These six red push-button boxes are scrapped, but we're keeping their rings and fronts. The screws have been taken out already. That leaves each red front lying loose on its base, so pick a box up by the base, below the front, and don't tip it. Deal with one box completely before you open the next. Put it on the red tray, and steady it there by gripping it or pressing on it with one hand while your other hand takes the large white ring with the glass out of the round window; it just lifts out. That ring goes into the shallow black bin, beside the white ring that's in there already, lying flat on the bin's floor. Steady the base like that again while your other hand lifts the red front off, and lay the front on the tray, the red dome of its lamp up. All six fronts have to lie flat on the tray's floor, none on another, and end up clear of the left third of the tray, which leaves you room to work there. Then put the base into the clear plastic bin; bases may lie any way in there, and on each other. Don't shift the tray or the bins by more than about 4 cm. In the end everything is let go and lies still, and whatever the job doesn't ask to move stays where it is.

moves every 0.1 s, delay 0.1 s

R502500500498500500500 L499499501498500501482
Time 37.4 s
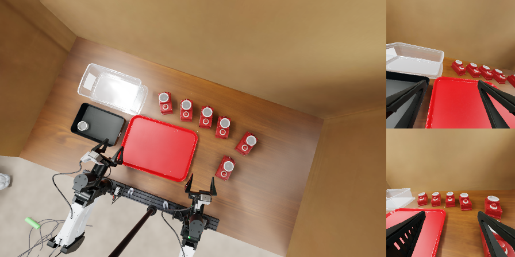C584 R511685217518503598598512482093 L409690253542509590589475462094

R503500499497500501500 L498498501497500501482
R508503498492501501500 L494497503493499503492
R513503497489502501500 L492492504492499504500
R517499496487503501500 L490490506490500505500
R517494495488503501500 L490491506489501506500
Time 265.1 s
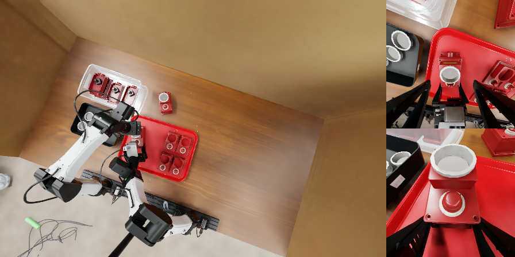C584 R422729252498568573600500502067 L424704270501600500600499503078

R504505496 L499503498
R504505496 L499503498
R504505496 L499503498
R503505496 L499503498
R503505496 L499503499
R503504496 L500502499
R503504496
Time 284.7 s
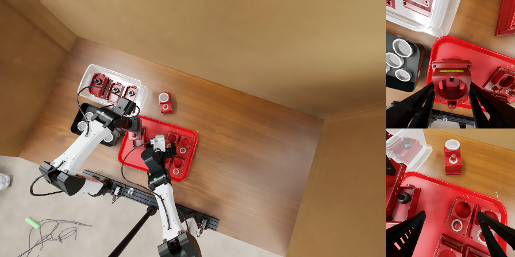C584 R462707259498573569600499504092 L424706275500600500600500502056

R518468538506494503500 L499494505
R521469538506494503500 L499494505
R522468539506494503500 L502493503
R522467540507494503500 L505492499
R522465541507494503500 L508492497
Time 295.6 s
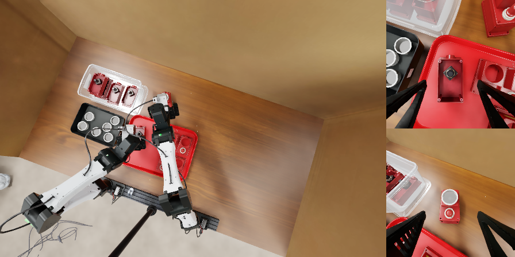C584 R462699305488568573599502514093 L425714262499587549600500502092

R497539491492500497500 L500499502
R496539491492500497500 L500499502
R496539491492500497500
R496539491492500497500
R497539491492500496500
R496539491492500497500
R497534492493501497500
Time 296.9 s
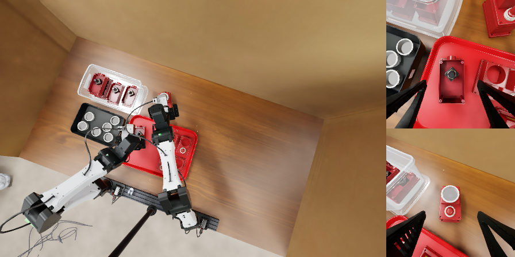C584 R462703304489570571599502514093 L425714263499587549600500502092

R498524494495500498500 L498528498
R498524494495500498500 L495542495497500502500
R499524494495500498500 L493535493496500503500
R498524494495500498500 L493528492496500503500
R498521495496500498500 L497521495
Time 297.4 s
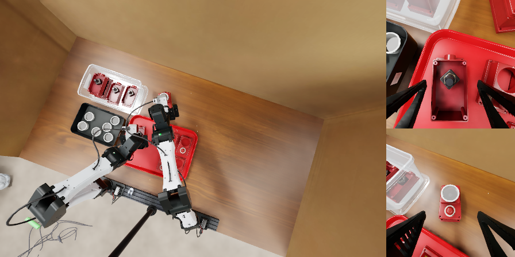C584 R462704304489571570599502513093 L425724264499587550600500502092

R498517496496500498500 L497516495
R498515496497500498500 L495511493
R498514496497501498500 L496505495499500501460
R499514496497501498500 L497504496499500500460
R499514496497501498500 L497504495499500500460
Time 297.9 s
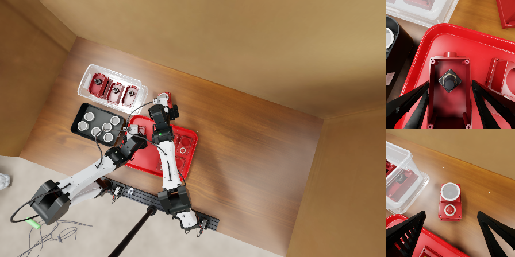C584 R461705303489571569599501514093 L425727264499587550600500502070

R499514497497500498500 L498504495499501500460
R500514497497500498500 L497504495499501500460
R499514497497500498500 L497504495498500500460
R499514497497500498500 L497504494
R499514496497500498500 L497504495
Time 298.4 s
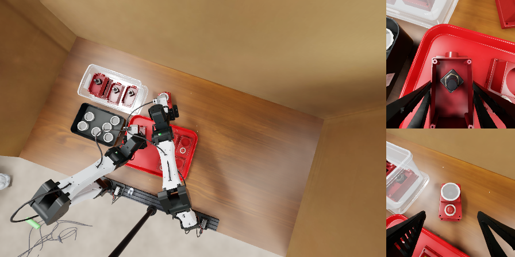C584 R461705303490571570599501514093 L425727264499586550600500502067

R499514497497500498500 L497504495
R499514497497500498500 L497504494
R499514497497500498500 L501490498500500498490
R499514497497500498500 L504476503502500496490
R499526496494501498491 L504461503503500496490
R499536497491501497491 L507448505504500495490
R499529497492501498495 L510454507505500494490
R498518502495501499500 L509454506505500494490
R497503506499501500500 L506454502503500496490
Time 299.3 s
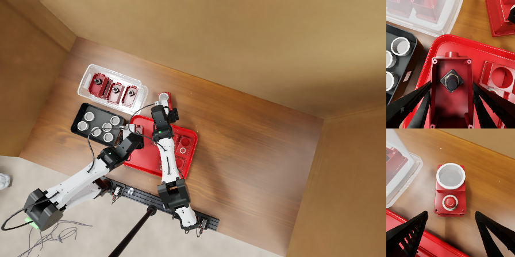C584 R462719300492579561599499513085 L424717264498587549600501502067

R497497508 L506453502504500495490
R497501506500501501500 L509447505506500493490
R497506505499502500500 L506446503504500494490
R497506505498502500500 L506450503504500495490
R498509502 L508452513504501495490
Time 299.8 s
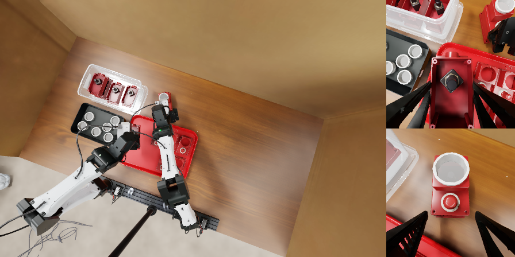C584 R461723301493581558599499513085 L424702264497587549600502502067

R500510501499501500500 L507456520502502496490
R500508501 L507464532502504494490
R500510500 L509476538502508493490
R500510500 L510484539501510492490
R500507500 L512487525501510493490
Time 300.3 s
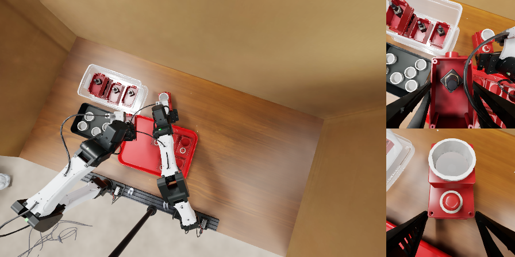C584 R461727301493582556599499512085 L424690276501585552600497502067

R501508499 L512488526501511493490
R501509498 L512488531501512492490
R501511497 L510487541502512491490
R501511497 L511489527501511492490
R501511498 L508489526502512492490
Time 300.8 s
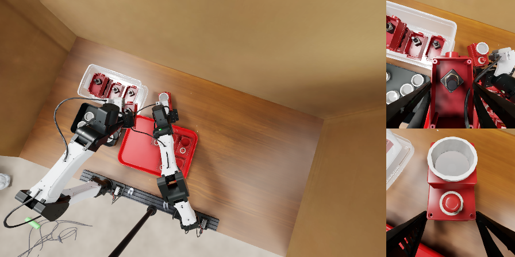C584 R461727301493582557599500512085 L423688290510584553600492494067

R501510498 L505487530502512491490
R501510498 L500485539503512490490
R501509498 L504487526503511492490
R501508498500501500500 L502487524503512491490
R501508498 L498486526502513490490
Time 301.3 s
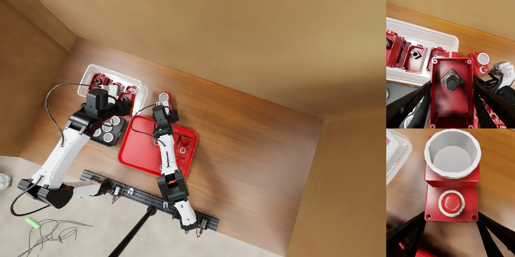C584 R461729301493582557599500512085 L419688303518583553598487487067

R501507498 L492485533503513489490
R501505499500501500500 L491491533503513489490
R500503501501501500500 L494495531503515489490
R500503501 L497496528503515489490
R500503500501501500500 L502508519502513491490
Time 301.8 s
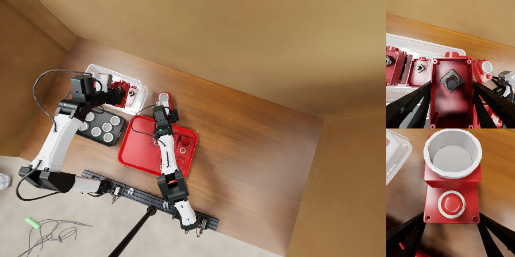C584 R461729301493581558599500512085 L410688317529581551595479478067

R500503501 L506518511501510493490
R500503501501500500500 L509526506501508494490
R500503500 L508527500498507495490
R500503500 L507530495496505495490
R500504498 L508527495498504495490
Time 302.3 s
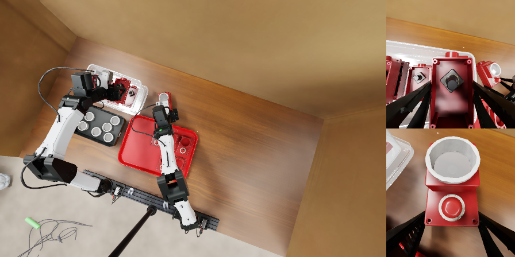C584 R461729302493580560599500512085 L408697322535579551593477472067

R500504498 L509523495499504495490
R501504498 L509521493498504495490
R501504498 L509517494498504496490
R500504498 L509514494498504496490
R500504498 L509509495498503496490
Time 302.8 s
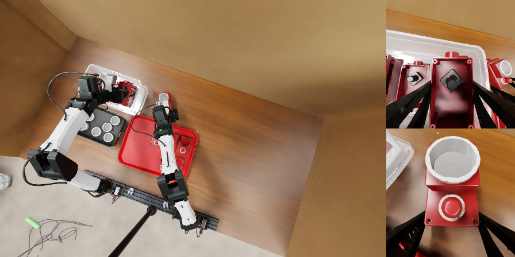C584 R461729302493580560599500512085 L408706322536578551593476471067

R500504498 L509508495498503496490
R500504499 L509509495498503495490
R500504499 L509511495498503495490
R500504499 L508512494498503496490
R501504499 L508510494498503496490
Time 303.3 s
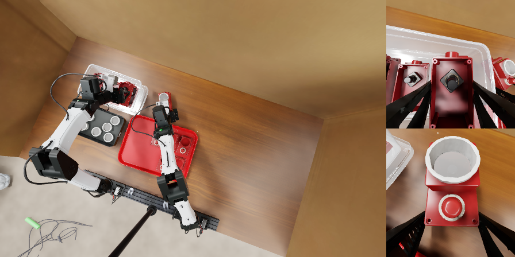C584 R461729302493580560599500512085 L408709323536579551593476471067

R500504499 L508506495498503495490
R500504499 L508503495499503495490
R501504499 L508502495499503496490
R501504499 L509502495498503496490
R501503499 L509501495499503496490
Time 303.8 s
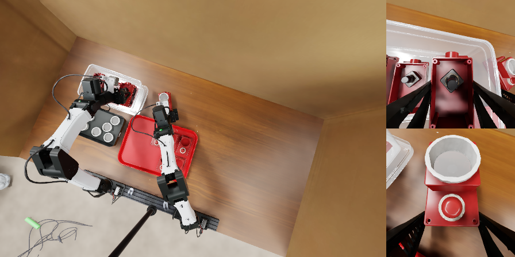C584 R461729302493580560599500512085 L408710322536579550593476471067

R500503499 L509501495499503496490
R500503499 L508501495498503496490
R501503499 L509501495499503496490
R501503499 L509500496499503496490
R501503499 L508501495498503496490
R500503499 L508500495499503496490
R501503499 L509501496499503496490
R500503499 L509500495499503496490
R500503499 L508501495499503496490
R501503499 L508501495498503496490
R501503499 L509501495498503496490
R500503499 L509500496499503496490
R500503499 L508500496499503496490
R500503499 L509500495499503496490
R501503499 L509500496499503496490
R500503499 L508500495498503496490
R500503499 L509500496499503496490
R500503499 L509500496499503496490
R500503499 L508500496499503496490
R500503499 L508500495499503496490
R501503499 L509500495499503496490
R501503499 L509501495498503496490
R500502499 L508500495499503496490
L508500496499503496490
L509500496499503496490
R500501499500500500482 L509500495499503496514
R500501499500500500482 L509500496499503496512
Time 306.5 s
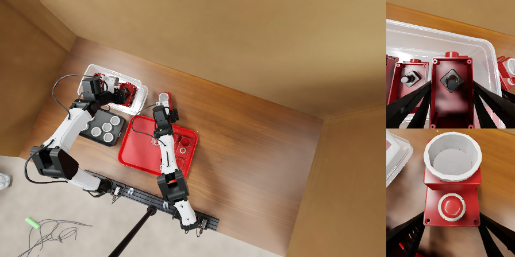C584 R461730302493580560599500512080 L408711322536579550593476471067

R500501499500500500491 L509500495499503496510
L508500495499503496500
L508500495498503496500
L509500495498503496500
L508500496499503496500
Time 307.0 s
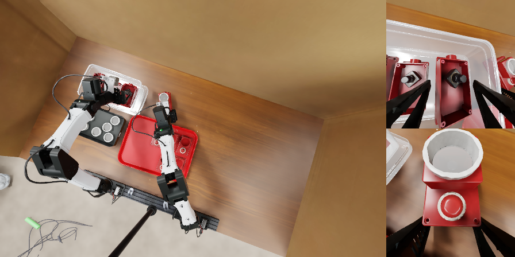C584 R461730302493580560599500512068 L408710322536579550593476471078

L509500496499503496500
R500499500500500500460 L509486498501503495500
R500499500500500500460 L509471502504503495500
R499484504503500501460 L509466502504503495500
R498469507505500502460 L509461502505503495500
R497457510507500502460 L509461501505503495500
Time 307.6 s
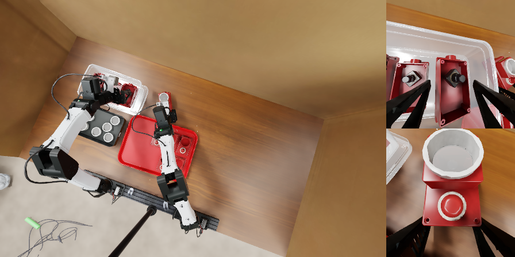C584 R461730302493580560599500512067 L408709322536579550593476471078

R497439509507500502490 L509454499505503495500
R498421508507500502490 L509445500506503495500
R497424511509500503490 L509448501507503495500
R495430517513501504490 L509456502507503495500
R491432505511501503490 L514460493505503495500
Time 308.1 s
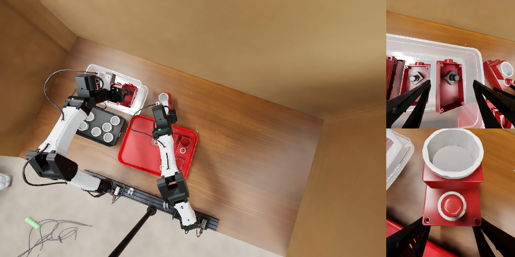C584 R461725300494583556599499512067 L408701323536579550593476471078

R486433491507501502490 L519457486503503494500
R478433482508501503490 L520454481502502495500
R473437479511502504490 L519454480502500497500
R475448477510504504490 L517458481502499498500
R477460475508505503490 L514465481501497500500
